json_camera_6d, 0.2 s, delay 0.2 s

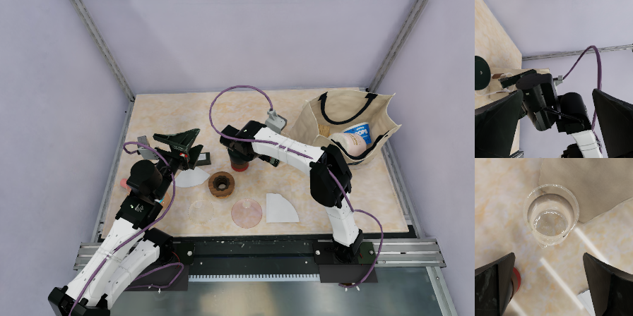R 121 -34 940, 56 -24 80, 76 54 -37, 86. L -121 -53 755, 34 -83 44, 4 -46 -89, 87. Camera 942, -4 -51 -86
{"right": {"position": [0.121, -0.034, 0.940], "rotation": [0.340, -0.808, -0.481, 0.758, 0.538, -0.368], "gripper": 0.086}, "left": {"position": [-0.121, -0.053, 0.755], "rotation": [-0.938, -0.321, 0.128, 0.036, -0.460, -0.887], "gripper": 0.087}}

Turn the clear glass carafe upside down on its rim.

{"right": {"position": [0.128, -0.038, 0.951], "rotation": [0.338, -0.806, -0.486, 0.759, 0.539, -0.365], "gripper": 0.087}, "left": {"position": [-0.121, -0.053, 0.755], "rotation": [-0.938, -0.321, 0.128, 0.036, -0.460, -0.887], "gripper": 0.087}}
